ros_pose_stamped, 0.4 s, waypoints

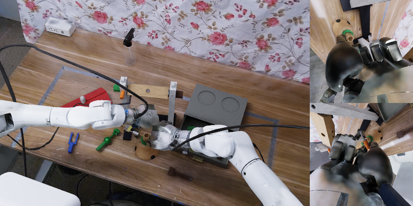R 445 -112 212, 40 10 -91, 7 -99 -8, 11, tips 5 -161 234, 4 -180 236, 9 -149 145, 31 -152 138, 49 -153 126. L 497 -30 147, 12 19 -97, 80 -60 -2, 55, tips -38 139 229, -37 206 226, -17 159 128, 3 162 122, 21 171 111. Camera -113 -283 1311, 53 19 -83, 33 -94 0
right_pose: {position: {x: 0.4448, y: -0.1119, z: 0.2116}, orientation: {x: -0.977, y: -0.025, z: -0.208, w: 0.045}}
right_gripper: {position: 0.0109}
right_thumb: {thumb_x: 0.0045, thumb_y: -0.1611, thumb_z: 0.2344}
right_index: {index_x: 0.0044, index_y: -0.1804, index_z: 0.2365}
right_middle: {middle_x: 0.0092, middle_y: -0.1492, middle_z: 0.1449}
right_ring: {ring_x: 0.0307, ring_y: -0.1519, ring_z: 0.1382}
right_little: {little_x: 0.0494, little_y: -0.1531, little_z: 0.1263}
left_pose: {position: {x: 0.4967, y: -0.0301, z: 0.1473}, orientation: {x: -0.889, y: -0.444, z: -0.096, w: 0.059}}
left_gripper: {position: 0.0552}
left_thumb: {thumb_x: -0.0381, thumb_y: 0.1395, thumb_z: 0.2289}
left_index: {index_x: -0.0373, index_y: 0.2060, index_z: 0.2264}
left_middle: {middle_x: -0.0170, middle_y: 0.1587, middle_z: 0.1280}
left_ring: {ring_x: 0.0032, ring_y: 0.1621, ring_z: 0.1221}
left_little: {little_x: 0.0207, little_y: 0.1707, little_z: 0.1108}

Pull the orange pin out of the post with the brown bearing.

right_pose: {position: {x: 0.3889, y: -0.0813, z: 0.0576}, orientation: {x: -0.981, y: 0.132, z: -0.144, w: -0.005}}
right_gripper: {position: 0.0021}
right_thumb: {thumb_x: 0.0042, thumb_y: -0.1604, thumb_z: 0.2348}
right_index: {index_x: 0.0043, index_y: -0.1807, index_z: 0.2366}
right_middle: {middle_x: 0.0091, middle_y: -0.1493, middle_z: 0.1448}
left_pose: {position: {x: 0.4965, y: -0.0303, z: 0.1474}, orientation: {x: -0.889, y: -0.444, z: -0.096, w: 0.058}}
left_gripper: {position: 0.0581}
left_thumb: {thumb_x: -0.0379, thumb_y: 0.1400, thumb_z: 0.2288}
left_index: {index_x: -0.0371, index_y: 0.2055, index_z: 0.2263}
left_little: {little_x: 0.0206, little_y: 0.1708, little_z: 0.1107}
